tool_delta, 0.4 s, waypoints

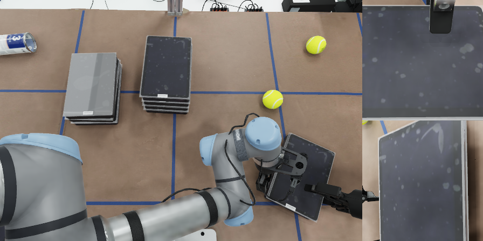R 423 759 41, -53 81 26, 72 59 -37, 87. L 309 787 103, 36 91 -19, -45 0 -89, 88. Camera 793, 2 94 35, 100 -2 0

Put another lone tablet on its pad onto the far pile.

R500492498500500500500 L514503497500500500500
